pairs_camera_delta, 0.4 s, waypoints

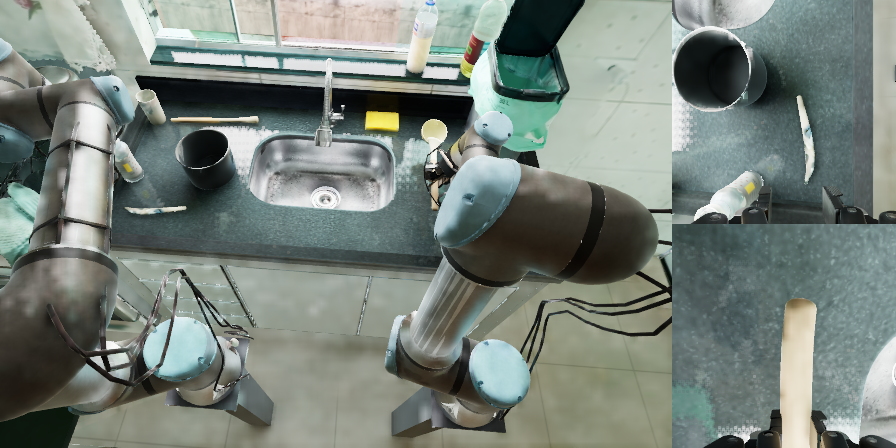R 282 -118 1118, -17 27 95, -98 -18 -13, 22. L -531 -167 871, 0 30 95, -8 95 -30, 40. Camera 968, 2 -52 -85

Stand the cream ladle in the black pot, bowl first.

R: position x=-120 y=-60 z=-84 rotation rx=-4.8 ry=-1.4 rz=+11.8 grip=-22 | L: position x=+0 y=+0 z=+0 rotation rx=-0.1 ry=+0.0 rz=+0.0 grip=+1
